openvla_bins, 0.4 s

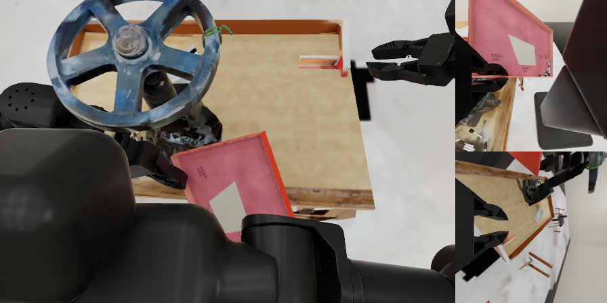R 302 -185 738, -67 -16 72, 49 -83 27, 28. L -103 68 800, 64 43 64, -75 16 64, 3. Camera 854, -7 -35 -93

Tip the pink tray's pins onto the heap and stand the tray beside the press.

128 128 128 128 128 128 78 94 116 121 139 113 131 0
